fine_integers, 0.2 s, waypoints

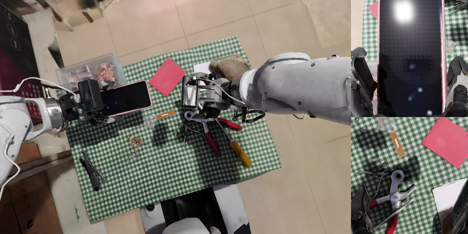R 430 -140 160, 20 59 -78, 93 -35 -3, 111. L 490 82 146, 2 -80 -59, -99 5 -10, 94. Camera 374 -71 683, 3 0 -100, -29 -96 -1
42965,-14035,16019,-21781,-14864,-7377,11123,48978,8236,14588,15947,-17608,9078,9419

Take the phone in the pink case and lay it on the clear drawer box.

43726,-15545,15646,-22551,-14396,-7174,11160,50954,10131,14519,16059,-17766,9020,5364
